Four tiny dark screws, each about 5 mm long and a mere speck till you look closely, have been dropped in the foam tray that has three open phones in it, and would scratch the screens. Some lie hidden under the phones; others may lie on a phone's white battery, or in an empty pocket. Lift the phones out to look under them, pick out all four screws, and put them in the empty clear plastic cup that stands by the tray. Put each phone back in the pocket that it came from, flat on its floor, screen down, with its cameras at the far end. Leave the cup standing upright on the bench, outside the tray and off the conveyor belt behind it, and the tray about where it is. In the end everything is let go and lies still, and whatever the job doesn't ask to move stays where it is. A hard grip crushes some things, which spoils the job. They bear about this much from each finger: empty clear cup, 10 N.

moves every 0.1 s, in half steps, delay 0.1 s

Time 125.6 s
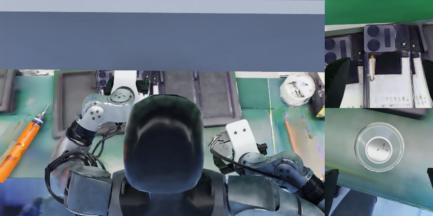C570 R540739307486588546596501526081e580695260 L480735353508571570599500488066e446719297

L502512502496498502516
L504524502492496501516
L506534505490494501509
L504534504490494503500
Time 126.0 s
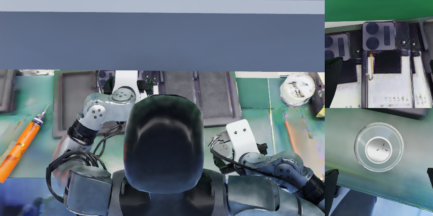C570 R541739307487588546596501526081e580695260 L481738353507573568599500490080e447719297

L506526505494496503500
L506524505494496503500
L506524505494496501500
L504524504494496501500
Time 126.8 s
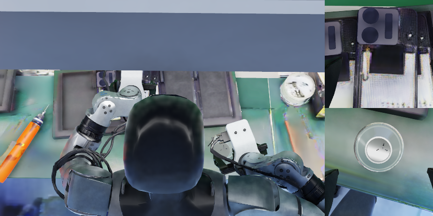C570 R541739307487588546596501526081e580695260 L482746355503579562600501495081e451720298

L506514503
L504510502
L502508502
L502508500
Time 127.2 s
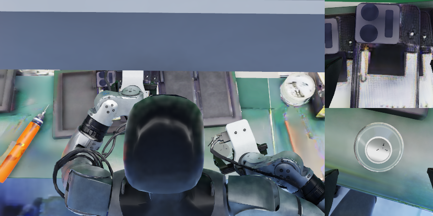C570 R541739307487588546596501526081e580695260 L482748355502580560600501496081e451720299

L502510500
L502510498
L502510498
L502510498
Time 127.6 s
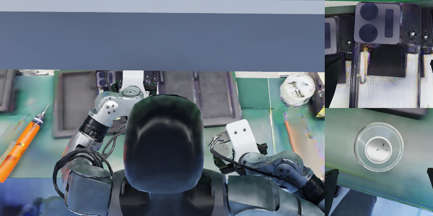C570 R541739307487588546596501526081e580695260 L482749355501579561600502496081e451720298

L502512498
L500512498
L500512498
L502510498
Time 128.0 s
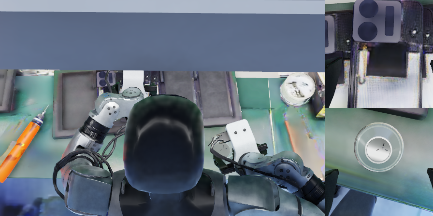C570 R541739307487588546596501526081e580695260 L482751355502580561600501496081e451721298

L500510498
L500510498
L502510498
L500508498
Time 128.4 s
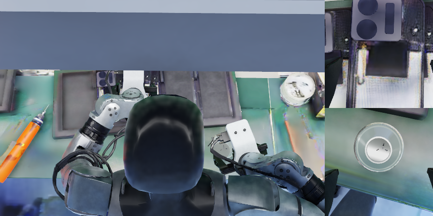C570 R541739307487588546596501526081e580695260 L482752355502580561600501496081e451721297

L500506498
L502504498
hold
hold
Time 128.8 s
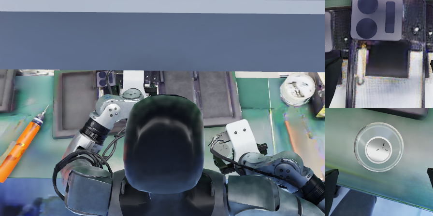C570 R541739307487588546596501526081e580695260 L482753355501580561600501496081e451721297

hold
hold
L502502498498500500500
L502504498496500498500
L502506500
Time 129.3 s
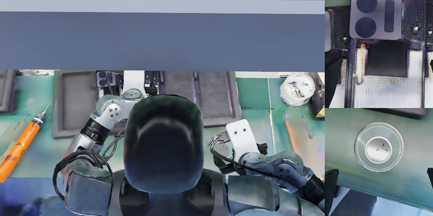C570 R541739307487588546596501526081e580695260 L482753355501580560600502496081e451721297

L502506500
L502506502
L502504502
L500506500
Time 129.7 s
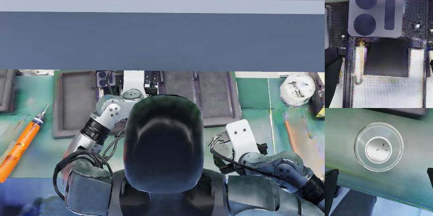C570 R541739307487588546596501526081e580695260 L482754355502581559600501496081e452721297

L500506500
L500508500
L500504500
hold
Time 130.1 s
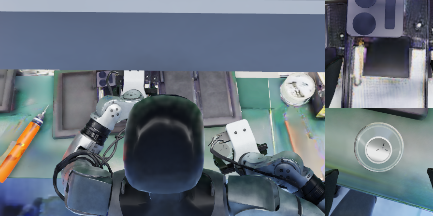C570 R541739307487588546596501526081e580695260 L482755355502580559600501496081e452721297

hold
hold
L500502500
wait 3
L500502500500500500483
L500502500500500500483
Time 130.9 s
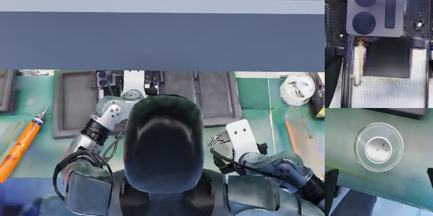C570 R541739307487588546596501526081e580695260 L482756355502580559600501496079e452721297

L504500498500500500488
L504500498500500500488
L504500498500500500488
L504494498
L502484500
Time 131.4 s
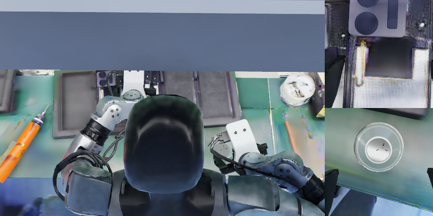C570 R541739307487588546596501526081e580695260 L482756355501580560600501496077e452721297

L502474500
L502462502
L501468506
L502480504
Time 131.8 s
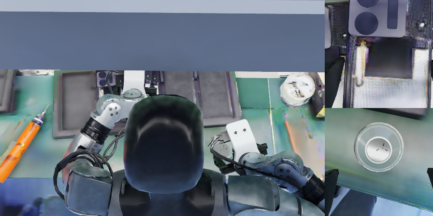C570 R541739307487588546596501526081e580695260 L482753354501581559600502496077e452721297

L500490504
L502490504
L502490504
L502490504
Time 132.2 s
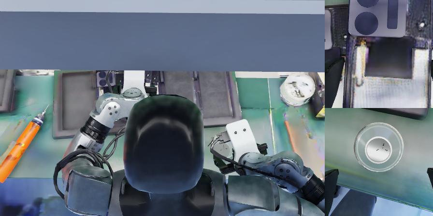C570 R541739307487588546596501526081e580695260 L483752354501581559600502496077e452721298

L500492504
L500494504
hold
hold
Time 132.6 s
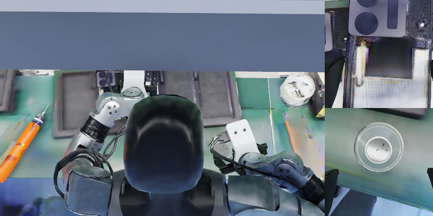C570 R541739307487588546596501526081e580695260 L483751355502580559600501496077e452721298

hold
hold
L512504503498498498490e508500503
L545512508496492496490e535502515
L591520510495488493490e568500528
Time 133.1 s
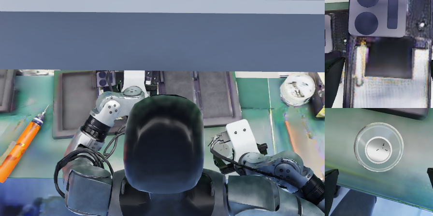C570 R541739307487588546596501526081e580695260 L484751356502581559600500497077e454720299

L622522507494486497490e593492533
L618514503499484508490e600484531
L603506497505488513490e590478522
L565502496507492515490e563482512
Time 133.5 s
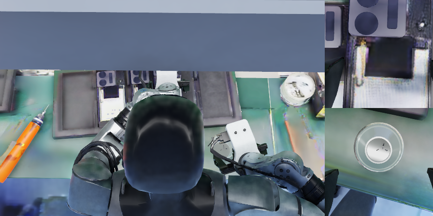C570 R541739307487588546596501526081e580695260 L506752357501582557600497503077e468719304

L526502498505494511490e530492503
L504500500503498506490
hold
L504496500
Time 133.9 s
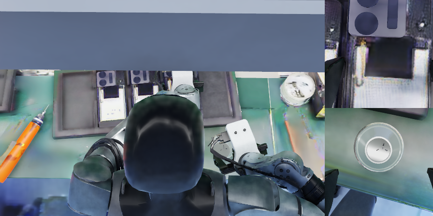C570 R541739307487588546596501526081e580695260 L511753356495581558600501507077e474717306

L504496500
L504496500
L504496500
hold
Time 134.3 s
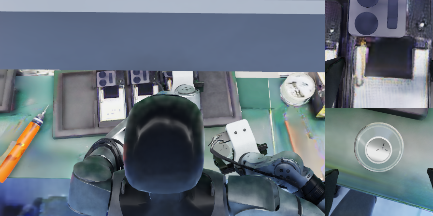C570 R541739307487588546596501526081e580695260 L511752356495581559600502506077e474717306

hold
hold
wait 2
L502506502504498498490
L504512502506498499490
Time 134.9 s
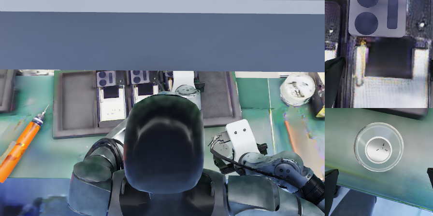C570 R541739307487588546596501526081e580695260 L511752356495580559600502506077e475717305

L502518500
L500524498
L498522498
L498518496
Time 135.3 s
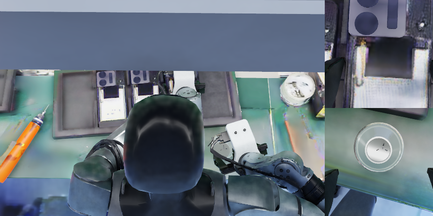C570 R541739307487588546596501526081e580695260 L512754357495578562600501507077e475718305

L497512494
L499510490
L499508492
L499508494496500500490
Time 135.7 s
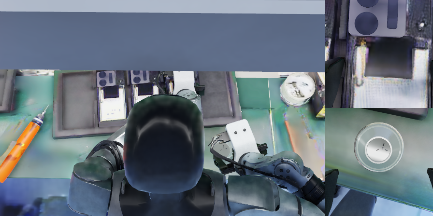C570 R541739307487588546596501526081e580695260 L512756356495579561600501507077e475718304

L500512498492500499490
L498518498488500499490
L498518498488500499490
L500516496490500497490
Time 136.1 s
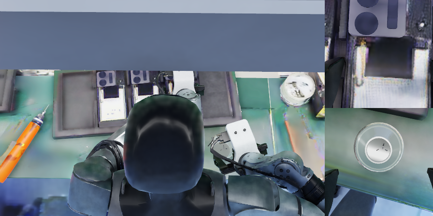C570 R541739307487588546596501526081e580695260 L511757356494580560600502507077e475718304

L502510496494500497490
L502506496
L502506496496500498514
L502506496496500498506
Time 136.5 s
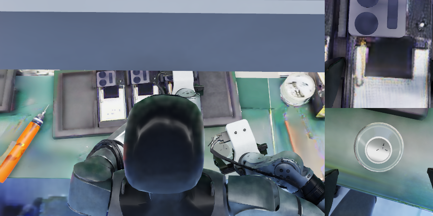C570 R541739307487588546596501526081e580695260 L511758356494581558600502507077e475718305

L502504496
L498506496
L498504498
hold
